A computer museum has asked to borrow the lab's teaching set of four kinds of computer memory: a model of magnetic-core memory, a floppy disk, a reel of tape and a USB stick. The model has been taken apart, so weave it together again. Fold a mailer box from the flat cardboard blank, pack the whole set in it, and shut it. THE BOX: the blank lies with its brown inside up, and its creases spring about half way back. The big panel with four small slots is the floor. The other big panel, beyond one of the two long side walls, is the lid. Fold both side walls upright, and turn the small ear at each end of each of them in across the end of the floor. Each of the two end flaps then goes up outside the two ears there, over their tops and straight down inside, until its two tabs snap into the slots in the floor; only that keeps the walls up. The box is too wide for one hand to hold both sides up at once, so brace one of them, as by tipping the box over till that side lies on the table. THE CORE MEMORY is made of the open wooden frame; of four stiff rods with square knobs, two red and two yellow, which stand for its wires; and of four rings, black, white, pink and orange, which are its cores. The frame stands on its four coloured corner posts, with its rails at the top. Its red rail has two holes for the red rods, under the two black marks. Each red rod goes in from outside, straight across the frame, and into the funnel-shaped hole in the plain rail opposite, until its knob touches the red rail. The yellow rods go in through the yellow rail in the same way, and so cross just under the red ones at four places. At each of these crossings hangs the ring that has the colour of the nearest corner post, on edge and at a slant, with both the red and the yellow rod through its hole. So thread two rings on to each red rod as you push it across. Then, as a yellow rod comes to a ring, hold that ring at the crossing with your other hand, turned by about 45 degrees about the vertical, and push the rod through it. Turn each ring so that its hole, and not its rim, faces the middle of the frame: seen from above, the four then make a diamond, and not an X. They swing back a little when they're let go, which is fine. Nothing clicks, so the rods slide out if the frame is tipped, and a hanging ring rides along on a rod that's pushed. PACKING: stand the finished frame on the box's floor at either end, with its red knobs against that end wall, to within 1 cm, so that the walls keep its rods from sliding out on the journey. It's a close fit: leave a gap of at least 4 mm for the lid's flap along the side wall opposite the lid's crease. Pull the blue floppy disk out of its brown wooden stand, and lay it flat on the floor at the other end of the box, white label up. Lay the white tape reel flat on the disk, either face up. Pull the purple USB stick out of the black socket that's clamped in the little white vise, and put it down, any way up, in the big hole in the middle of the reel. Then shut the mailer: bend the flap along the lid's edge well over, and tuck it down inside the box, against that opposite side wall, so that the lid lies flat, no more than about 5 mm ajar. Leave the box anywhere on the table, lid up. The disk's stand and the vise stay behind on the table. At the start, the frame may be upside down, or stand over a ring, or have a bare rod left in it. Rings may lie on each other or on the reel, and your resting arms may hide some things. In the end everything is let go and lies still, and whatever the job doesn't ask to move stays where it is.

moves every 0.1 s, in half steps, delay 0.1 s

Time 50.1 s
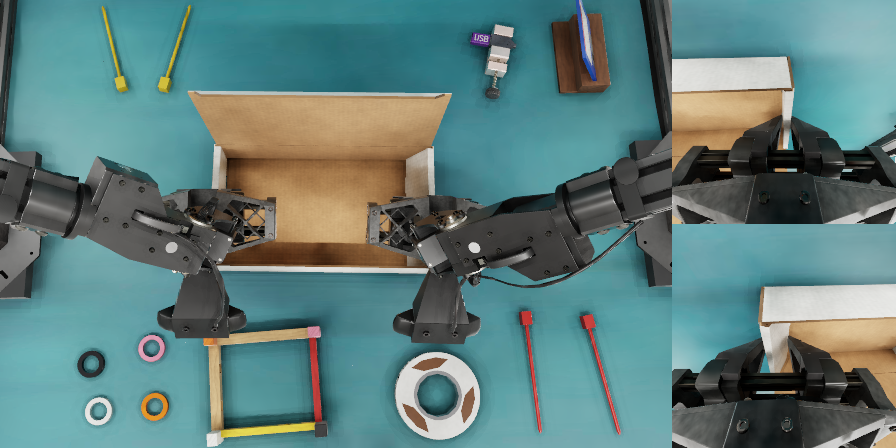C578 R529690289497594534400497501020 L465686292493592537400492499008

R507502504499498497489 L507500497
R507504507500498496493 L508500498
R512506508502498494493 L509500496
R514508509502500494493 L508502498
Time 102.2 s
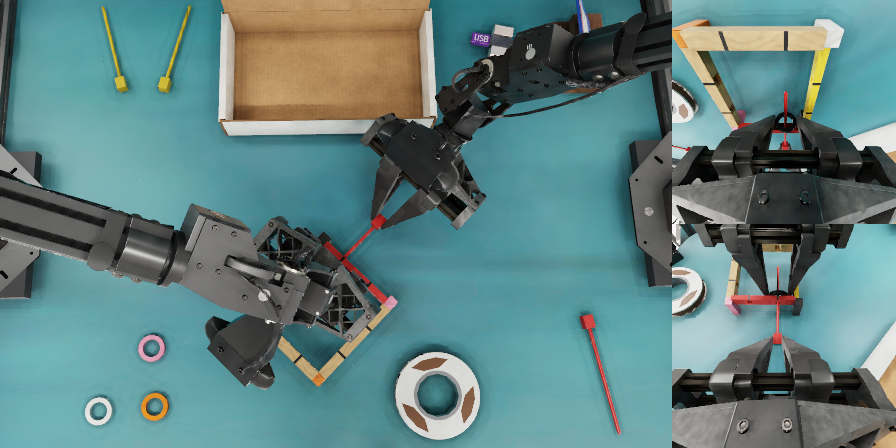C578 R514684285448566445428500569011 L501685271519596521428499569031

R487500487
R487500487
R487500487
R487500487
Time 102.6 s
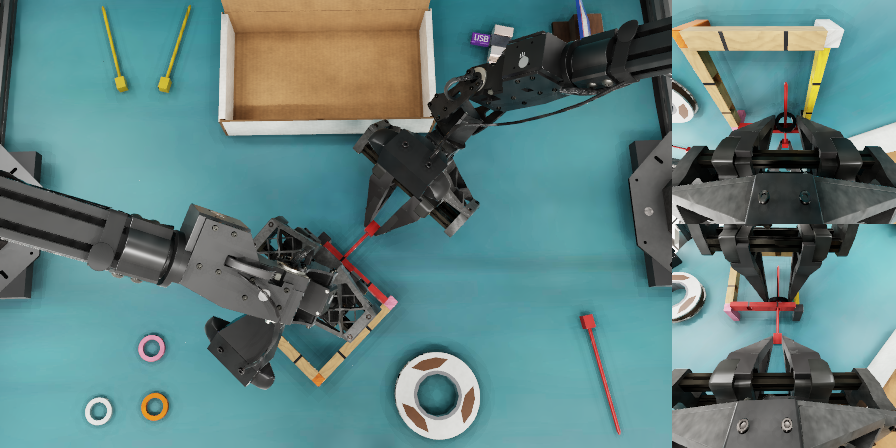C578 R512684283448566445428500569011 L501685271519596521428499569031

R487500487
R491498492
R496500495
hold
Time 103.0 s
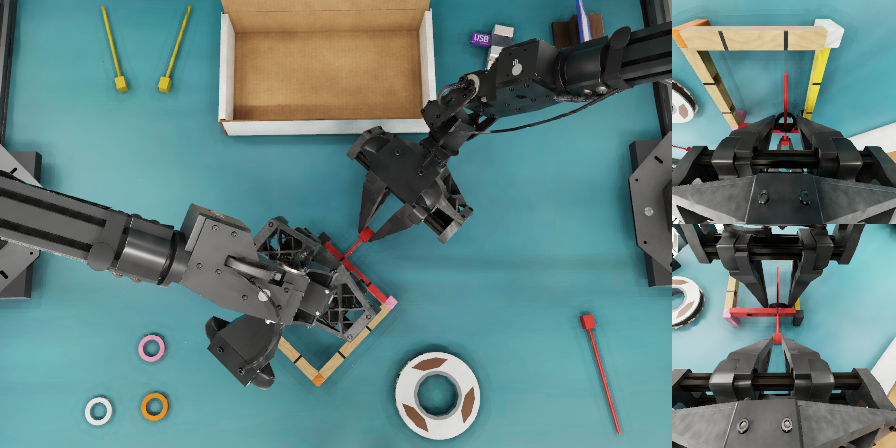C578 R510684281448566445428500569011 L501685271519596521428499569031

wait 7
L500500500500500500514
L501500498500500500506
hold
hold
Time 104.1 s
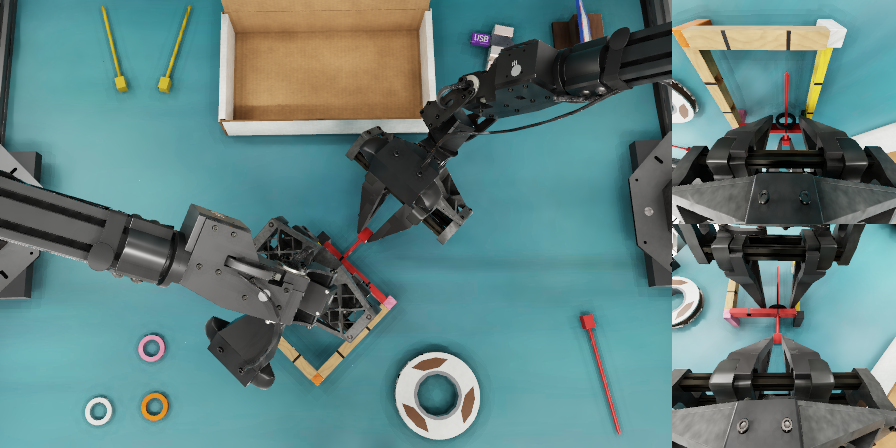C578 R510684281448566446428500569011 L501685271519596521428499569037

hold
hold
hold
L490458494496502502500
L480418487494502506500
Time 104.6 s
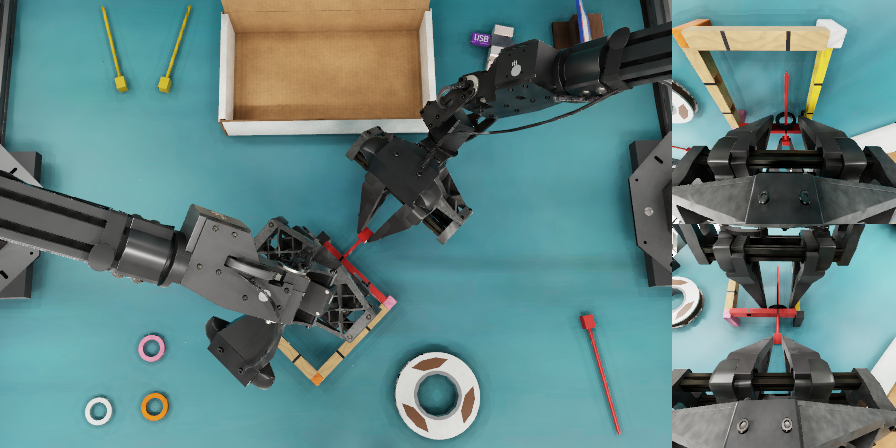C578 R510684281448566446428500569011 L500685271518596521428499569036

L461412473486504515500
L449426461478506519500
L455452462479506518500
L452466460478506519500
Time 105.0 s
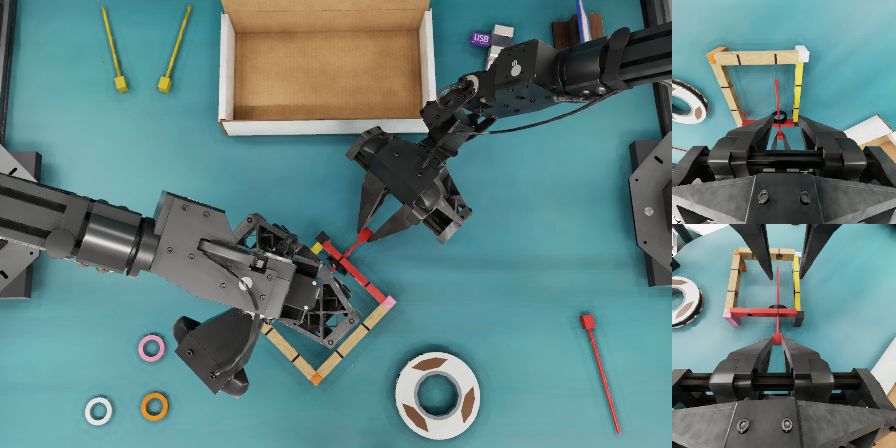C578 R510684281448566446428500569011 L493675267508599513429496571036

L442472456476506523500
L448476462480506520500
L442484461479506522500
L431490456477508525500
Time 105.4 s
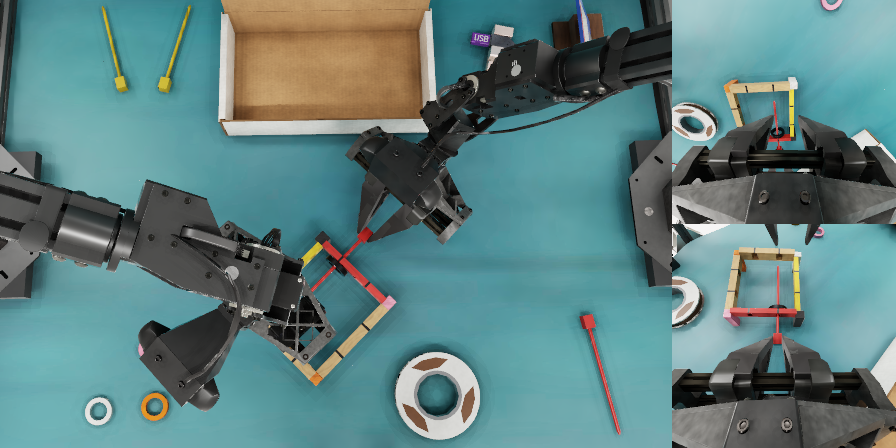C578 R510684281448566446428500569011 L484671261495600501432495573036

L439490461481506523500
L436492459481506523500
L427494454477508525500
L436496459479508522500
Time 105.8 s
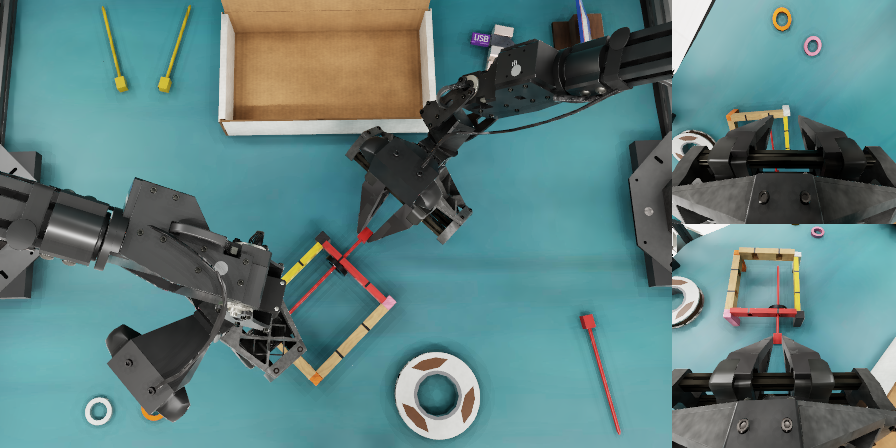C578 R510684281448566446428500569011 L473671255480597490434494575036

L434494458478508524500
L429494455476508527500
L436494459478506524500
L434496458478506524500
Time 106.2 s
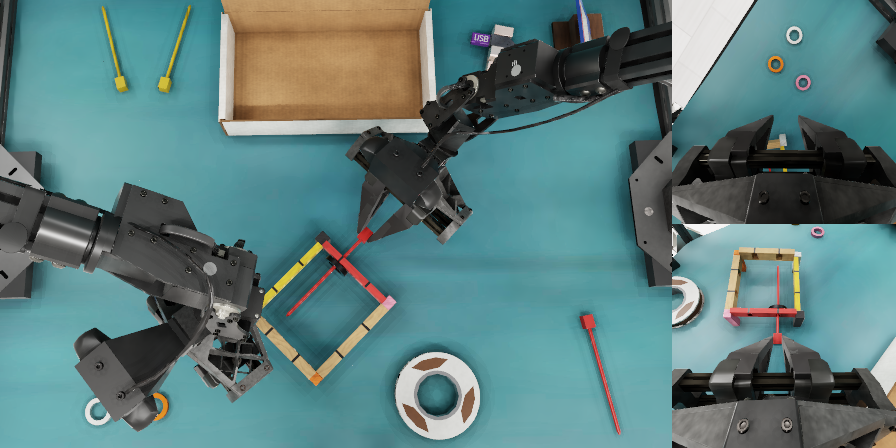C578 R510684281448566446428500569011 L462670248465591479438494578036

L428496457476508527500
L438496460481508523500
L434502458478508527500
L426510456476508527500
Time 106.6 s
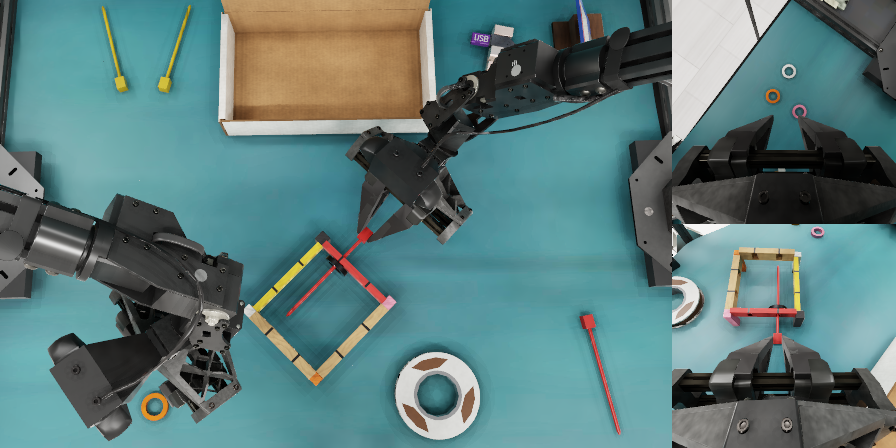C578 R510684281448566446428500569011 L452670242452583470441495581036

L436512462478506527500
L440524464480506528500
L443532466479506529500
L446534470480506528500
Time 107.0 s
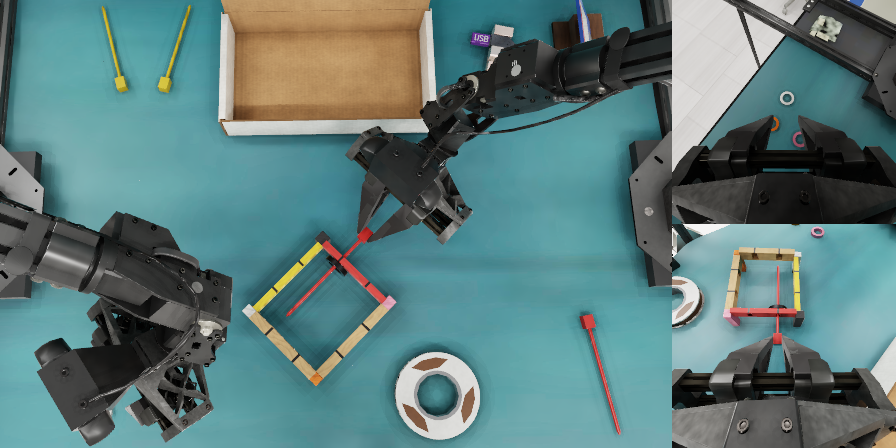C578 R510684281448566446427500569011 L442673236440571462444497583036

L463520479487504518500
L472520485489502514500
L474522486489504514500
L475526487489502514500
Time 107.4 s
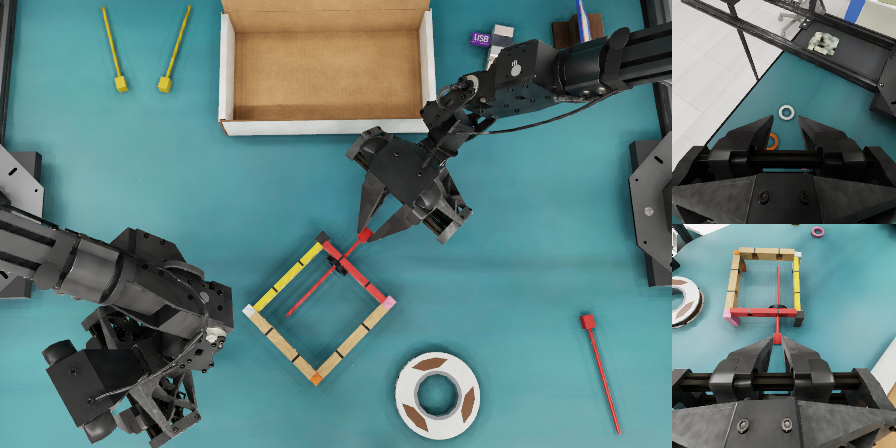C578 R510684281448566446427500569011 L437677233433562459446498584036

L479520489490502512500
L480516490491502511500
L482516491492502512500
L482514491494502510500
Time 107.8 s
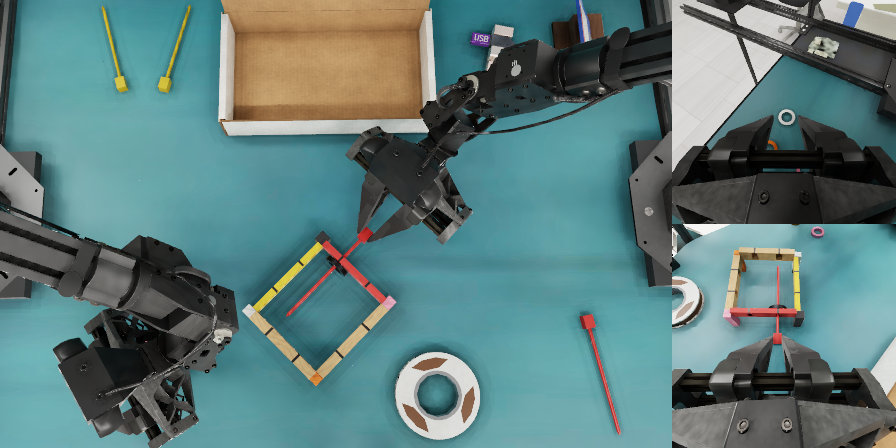C578 R510684281448566446427500569011 L435681231429556456447500585036

L481512493494504510500
L481512493492504509500
L484506495493502507500
L487502494496500507500
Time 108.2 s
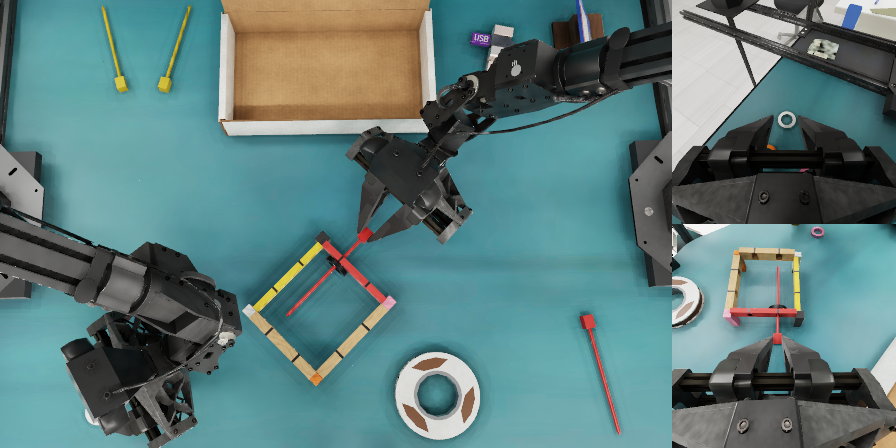C578 R510684281448566446427500569011 L433683231427552456448500586036

L489500498
L489500498
L489498498
L489498498
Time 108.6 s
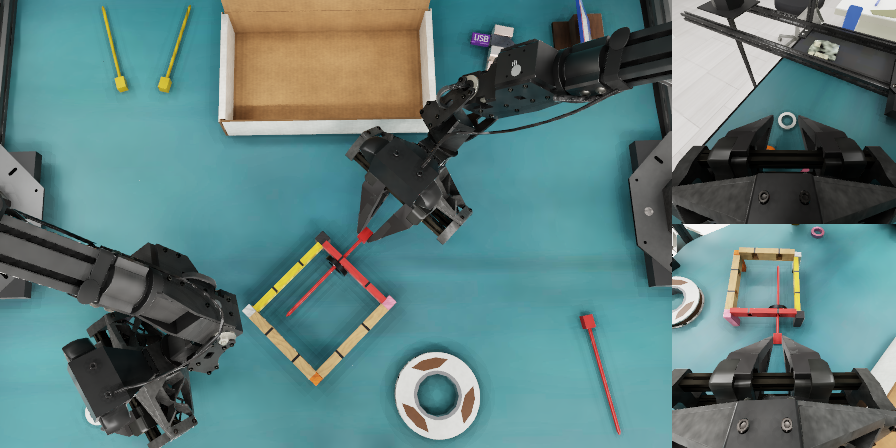C578 R510684281448566446427500569011 L433684230427551455448500585036

L491498499
L496500500
hold
hold
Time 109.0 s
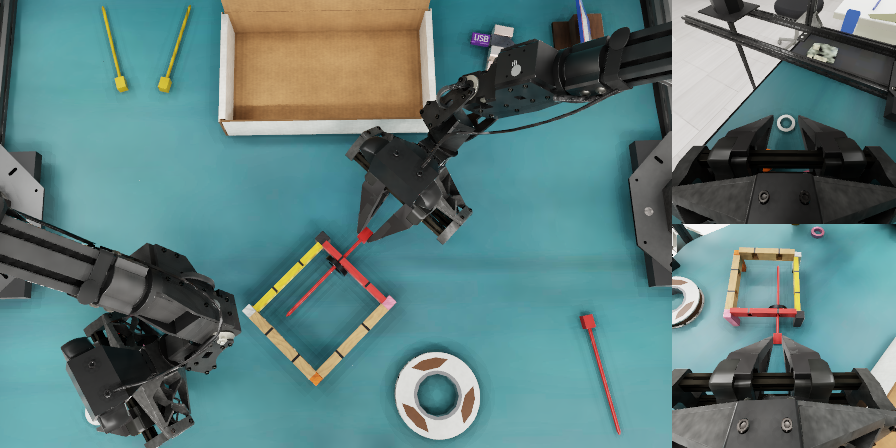C578 R510684281448566446427500569011 L432684230426550455448500585036

hold
L498510496501502498514
L493520496501502498514
L492522495500502500509
L493518496
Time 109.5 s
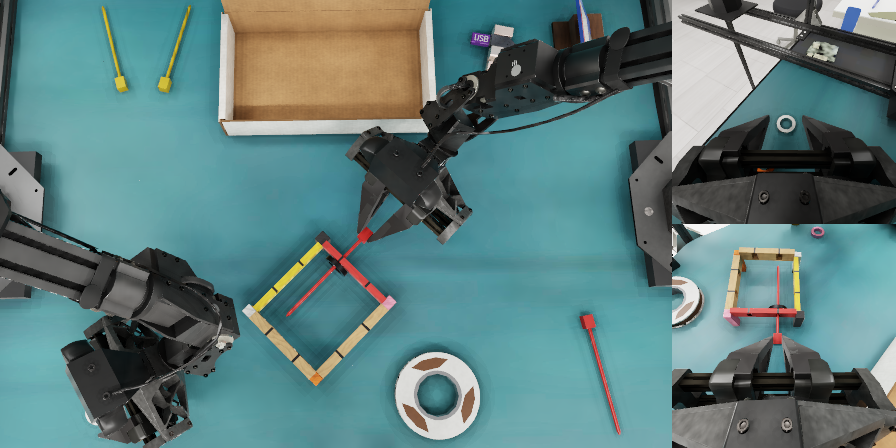C578 R510684281448566446427500569011 L431685230425550456449500586049

L494516498
L496516500
L497518498
L497518498
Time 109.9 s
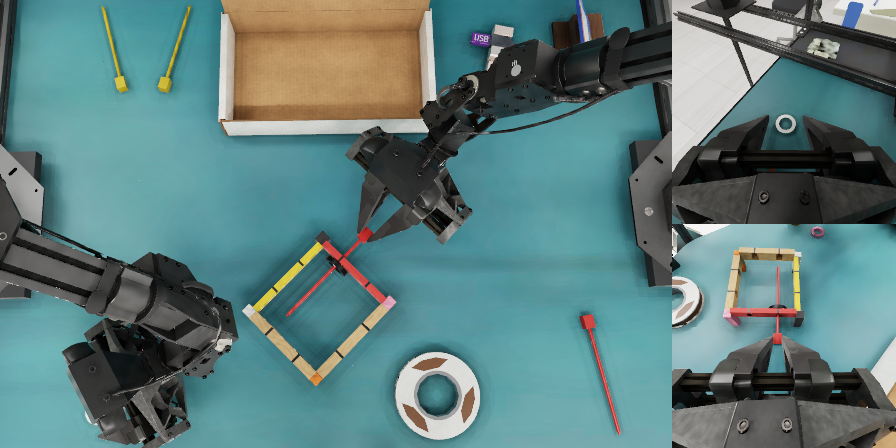C578 R510684281448566446427500569011 L430688229425549456449500586050

L497516498
L498510499
hold
hold
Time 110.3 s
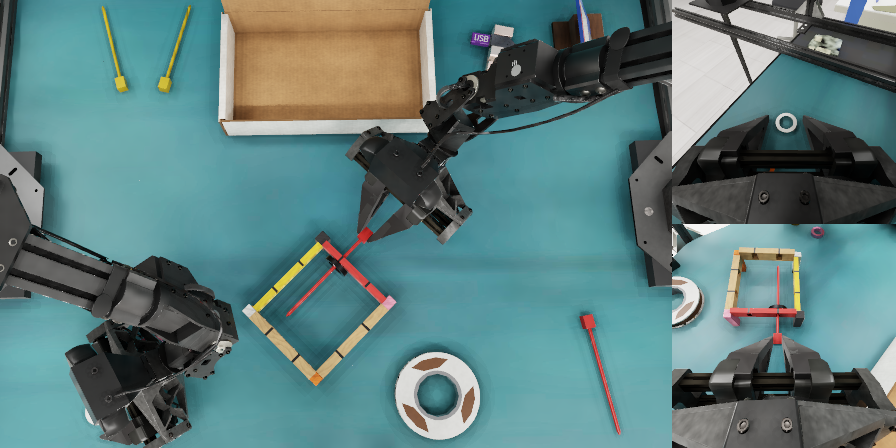C578 R510684281448566446428500569011 L430690229425549456449500586050

hold
hold
L500500500501498498460
L500500500501500498460
L500500500500500500463
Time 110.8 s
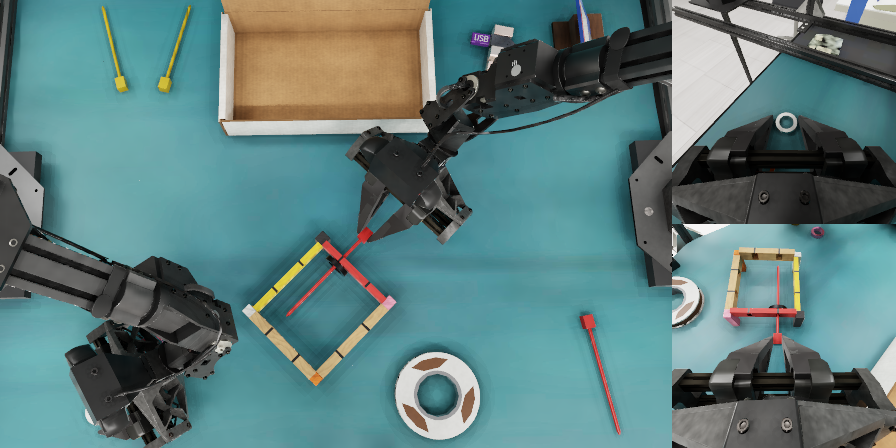C578 R510684281448566446428500569011 L430691229426550456449500586034

L500498500500500500470
L500498500500500500470
L499498502500500500470
L502470501501500498490
L503442502502500497490
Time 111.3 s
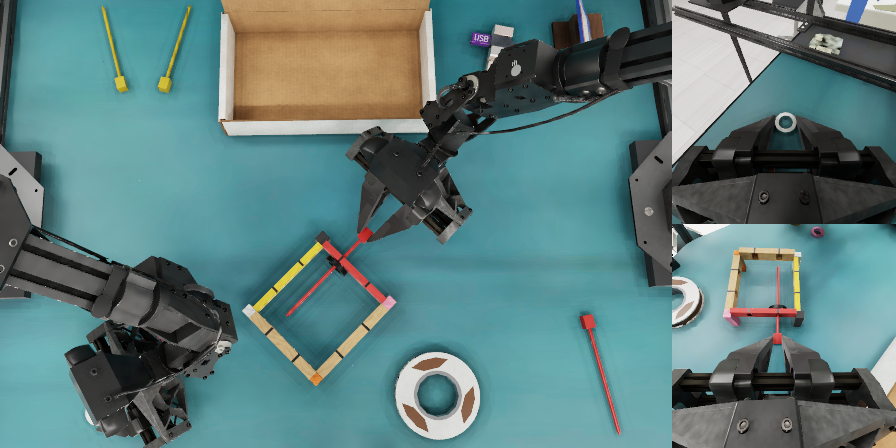C578 R510684281448566446428500569011 L429690229426550456449500586030

L520422510511496486490
L533418516521492475490
L549428524526490467490
L564436529525490464490
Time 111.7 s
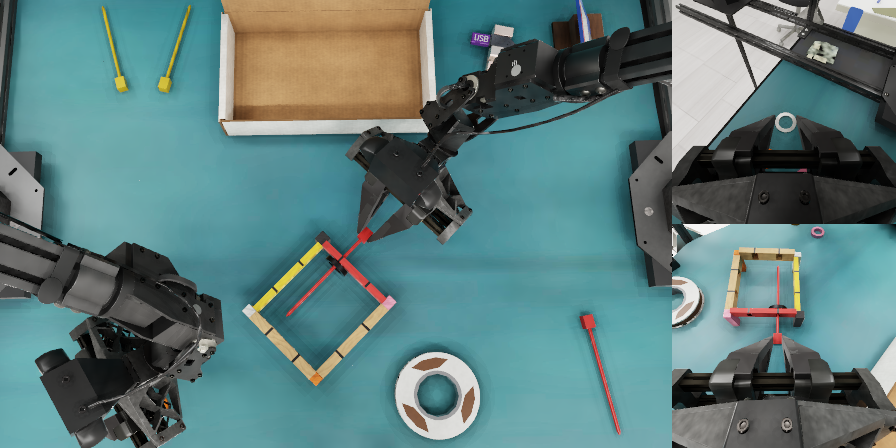C578 R510684281448566446428500569011 L432678231431560459447497585030

L579454532524492463490
L589466535524490463490
L573480527515492472490
L574486528515490472490
